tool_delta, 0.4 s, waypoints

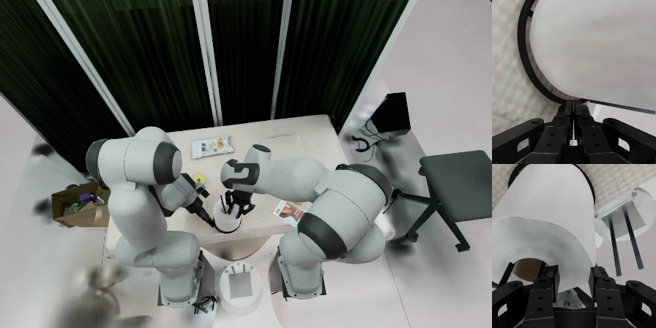R -52 1047 377, -32 85 -42, 86 7 -51, 27. L -162 1163 369, 54 73 -42, 45 -68 -59, 1. Camera 1188, 0 86 51, 100 0 0

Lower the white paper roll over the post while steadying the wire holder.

R501501498500500501477 L498495504500499499499
